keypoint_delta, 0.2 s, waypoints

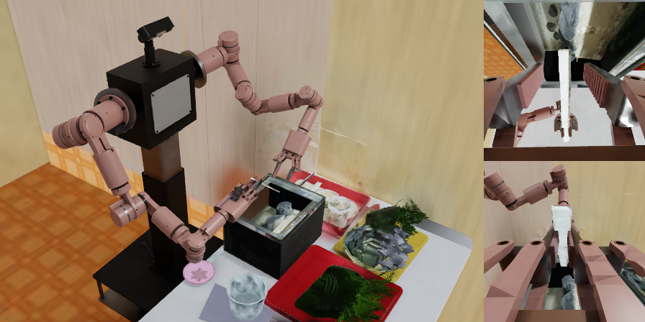R 53 1030 1376, 60 -12 79, 80 2 -60, 10. L 149 1111 1510, -43 71 -56, 79 0 -61, 49. Camera 1365, 0 56 83, 100 0 0

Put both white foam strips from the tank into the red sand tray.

R500500500508500494492500506 L499504498496499502503499496
